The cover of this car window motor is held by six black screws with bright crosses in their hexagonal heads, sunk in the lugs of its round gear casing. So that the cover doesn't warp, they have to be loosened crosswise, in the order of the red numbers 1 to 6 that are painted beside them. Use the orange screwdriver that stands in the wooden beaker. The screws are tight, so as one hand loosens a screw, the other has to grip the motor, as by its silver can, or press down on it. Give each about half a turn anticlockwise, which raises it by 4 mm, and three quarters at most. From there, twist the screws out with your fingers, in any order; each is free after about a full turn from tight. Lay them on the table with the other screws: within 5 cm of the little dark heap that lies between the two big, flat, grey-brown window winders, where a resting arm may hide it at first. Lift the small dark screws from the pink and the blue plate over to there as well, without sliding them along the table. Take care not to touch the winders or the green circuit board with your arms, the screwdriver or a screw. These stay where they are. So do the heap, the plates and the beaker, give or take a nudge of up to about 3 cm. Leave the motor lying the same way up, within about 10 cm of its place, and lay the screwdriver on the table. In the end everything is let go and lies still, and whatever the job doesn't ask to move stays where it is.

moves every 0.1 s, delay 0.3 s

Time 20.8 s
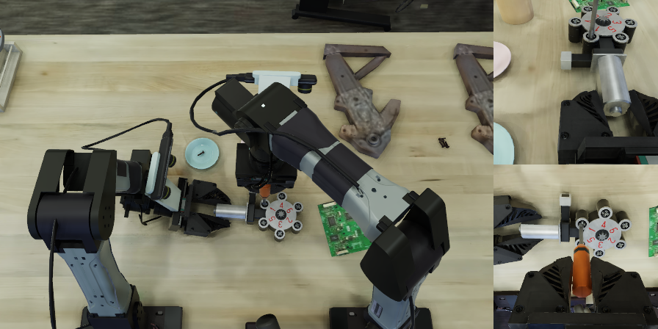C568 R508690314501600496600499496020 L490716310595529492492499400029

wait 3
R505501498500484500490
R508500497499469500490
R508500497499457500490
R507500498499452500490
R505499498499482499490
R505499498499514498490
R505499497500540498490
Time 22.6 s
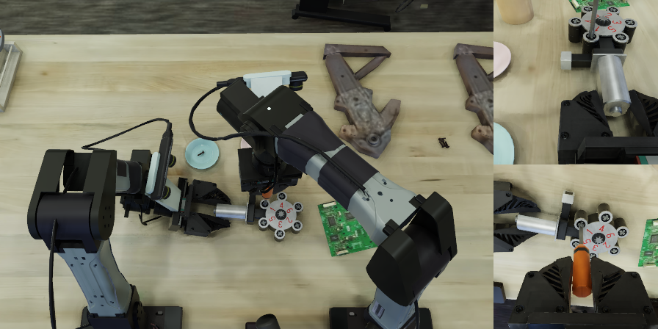C568 R509690314499600497598502519020 L490716310595529492492499400029

R504500498499552496490
R500500499499535497490
R497500501499514497490
R497500501499503498490
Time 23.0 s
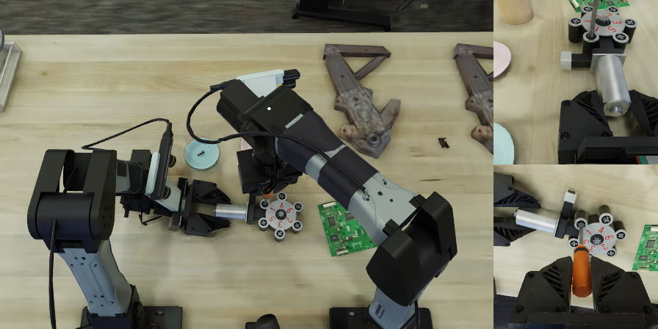C568 R509690314499600497599502516020 L490716310595529492492499400029

R498500501
R499501502
R499501502
R499501502
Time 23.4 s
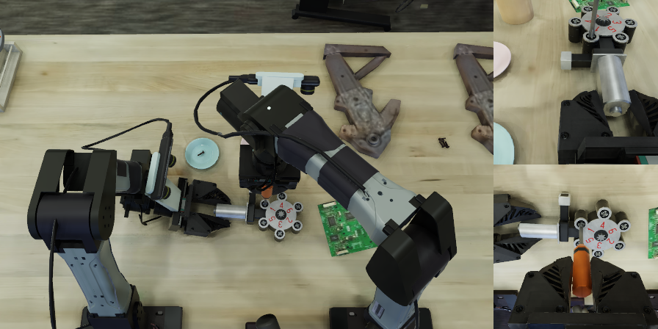C568 R509690314499600497600501497020 L490716310595529492492499400029

R499501502
hold
hold
hold
hold
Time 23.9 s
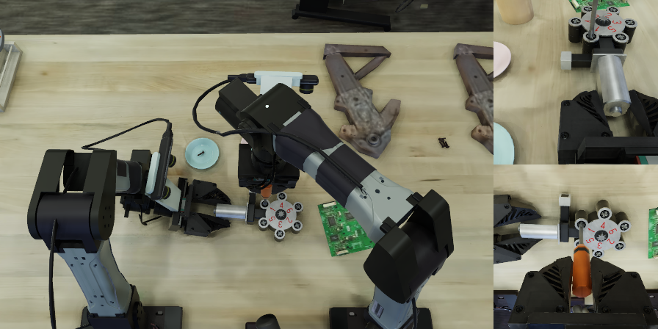C568 R509690314500600496600500497020 L490716310595529492492499400029

hold
hold
hold
hold
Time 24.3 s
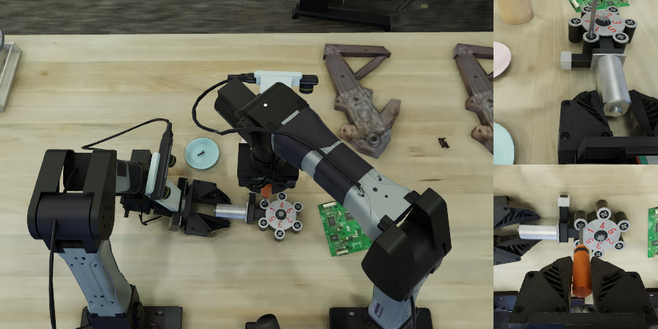C568 R509690315500600495600499496020 L490716310595529492492499400029

hold
R500501500500498500490
R500501500500496500490
R500501500500484500490
R500501500500471500490
R500501500500451501490
R501501501500437501490
R501500501500426501490
R501500501500420501490
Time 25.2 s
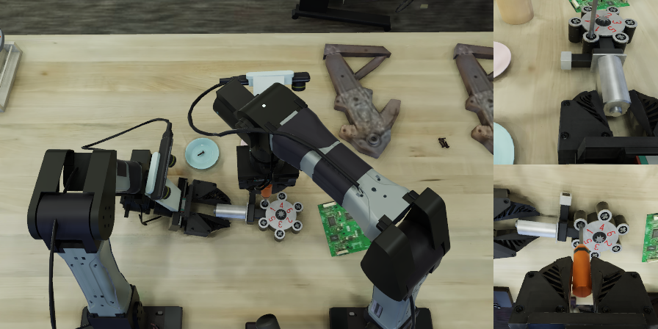C568 R509690314501600496599499511020 L490716310595529492492499400029

R501500501500416501490
R500500501500414501490
R500500501500413501490
R500500501500413501490
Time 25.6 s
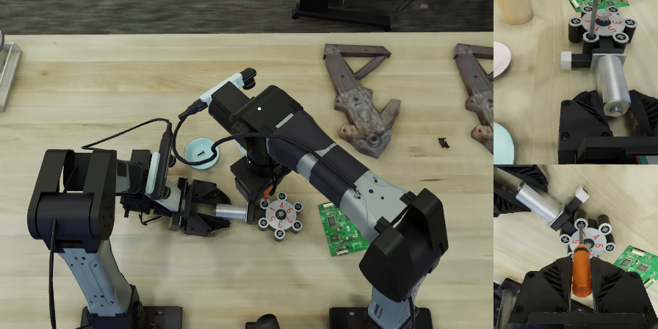C568 R509690314502600497573500569020 L490716310595529492492499400029

R501500500499414501490
R500498500499415502490
R500497500500417503490
R500497499500418503490
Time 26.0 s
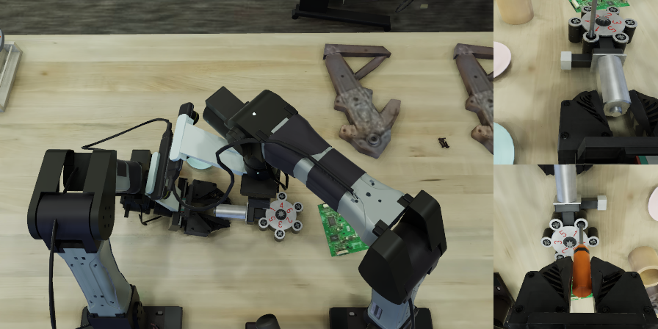C568 R508691314505600498500502600020 L490716310595529492492499400029

R500497499501429503490
R500497499501440502490
R500497499501457502490
R500498499501471502490
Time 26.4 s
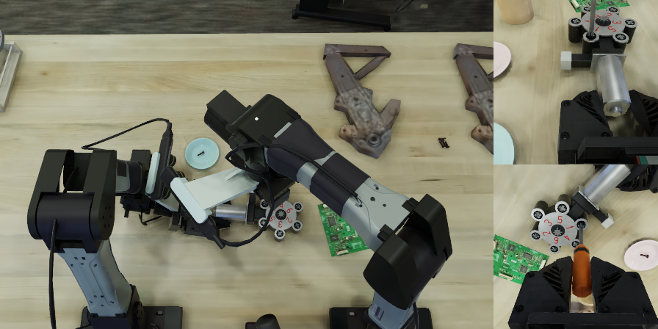C568 R509690314504600500431503572020 L490716310595529492492499400029

R500495499501483502490
R500492498501490502490
R500485499501494502490
R501478498501496502490
